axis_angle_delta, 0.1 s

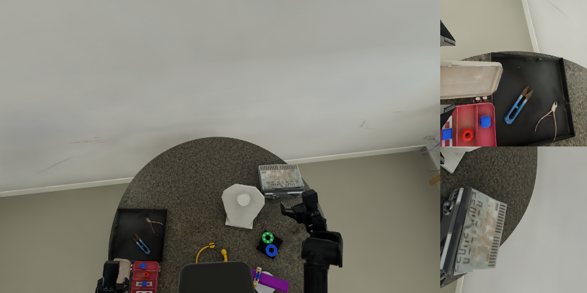R 462 -330 171, 78 22 -58, 27 -96 0, 107. L 178 364 149, 49 16 -86, -5 -98 -21, 66. Camera 48 -6 1388, 48 -3 -88, -4 -100 1

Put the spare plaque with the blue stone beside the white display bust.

left position: 0.1 -0.1 0.7; rotation: -0.52 0.81 -0.28 6.1; gripper: 6.6
